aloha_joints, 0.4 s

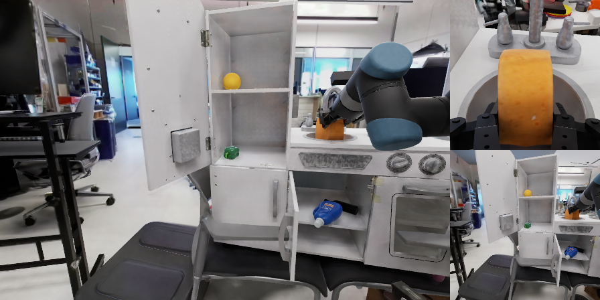R joints -197 -50 105 -202 -96 4, 758 -123 313, 77 -36 -53, -42 -91 0, 37. Camera 212 401 415, 92 -29 -25, -30 -95 -3
[-3.442, -0.874, 1.827, -3.529, -1.684, 0.071, 0.44]

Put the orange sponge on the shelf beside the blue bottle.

[-3.440, -0.924, 1.841, -3.490, -1.685, 0.071, 0.00]
